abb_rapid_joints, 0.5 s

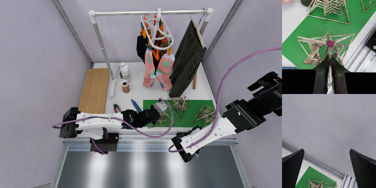R joints -64 42 81 -42 -2 0, 107 -504 462, 47 -88 -6, -88 -47 0, 86. L joints -82 79 56 -12 -24 -17, 115 -74 189, 50 -69 -52, -80 -60 2, 4. Camera -122 17 865, 49 3 -87, 0 -100 -3
T_ROB_R: MoveAbsJ [-63.9,42.3,81.3,-42.2,-2.0,0.3], vmax, fine, tool0;
T_ROB_R: g_MoveTo 86.2;
T_ROB_L: MoveAbsJ [-81.9,79.1,56.1,-11.8,-23.8,-17.2], vmax, fine, tool0;
T_ROB_L: g_MoveTo 3.6;

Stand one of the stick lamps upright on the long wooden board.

T_ROB_L: MoveAbsJ [-80.9,77.6,55.3,-12.3,-23.2,-16.7], vmax, fine, tool0;
T_ROB_L: g_MoveTo 0.0;
